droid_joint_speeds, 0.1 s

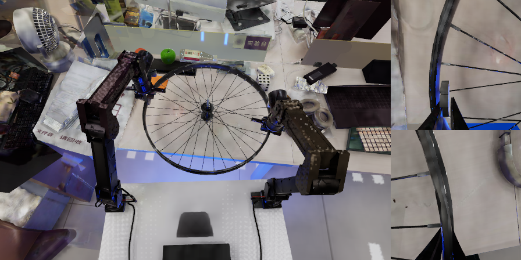R joints -1 77 53 -52 6 19, 263 -318 83, 21 -9 -97, -34 -94 1, 10. L joints -15 119 111 -75 -2 -9, 409 188 124, 9 0 -100, -11 -99 -1, 8. Camera -162 -8 896, 47 0 -88, -3 -100 -1

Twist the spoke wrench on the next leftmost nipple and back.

[0.00, 0.00, 0.00, 0.00, 0.00, 0.00, 1.00, 0.05, 0.07, -0.08, 0.10, -0.01, 0.06, 1.00]
